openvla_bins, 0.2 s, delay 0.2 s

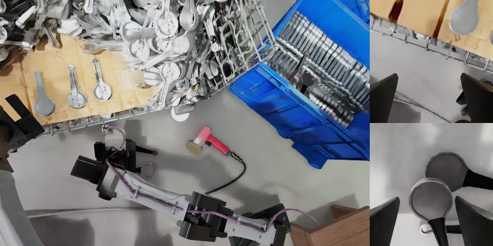R -235 115 802, -13 -40 91, 99 1 15, 75. L -417 27 558, -46 -26 85, 80 -54 26, 87. Camera 873, 19 -18 -97

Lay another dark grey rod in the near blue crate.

127 128 128 128 127 128 42 128 128 128 128 128 128 255
